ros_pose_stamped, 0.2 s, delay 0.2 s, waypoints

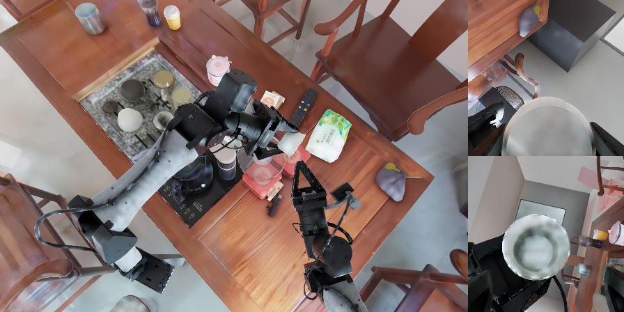R 380 1 297, 79 59 18, 27 -7 -96, 82. L 425 59 318, 34 -80 -50, 67 -17 72, 56. Camera 150 60 896, 30 14 -94, 43 -90 0
right_pose: {position: {x: 0.3803, y: 0.0015, z: 0.2968}, orientation: {x: -0.600, y: 0.225, z: -0.416, w: 0.645}}
right_gripper: {position: 0.0819}
left_pose: {position: {x: 0.4245, y: 0.0587, z: 0.3182}, orientation: {x: 0.763, y: 0.411, z: -0.046, w: 0.497}}
left_gripper: {position: 0.0559}

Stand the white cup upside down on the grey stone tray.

right_pose: {position: {x: 0.3812, y: -0.0590, z: 0.2901}, orientation: {x: -0.750, y: 0.141, z: -0.454, w: 0.461}}
right_gripper: {position: 0.0829}
left_pose: {position: {x: 0.4200, y: 0.1582, z: 0.3120}, orientation: {x: 0.799, y: 0.381, z: 0.118, w: 0.450}}
left_gripper: {position: 0.0435}
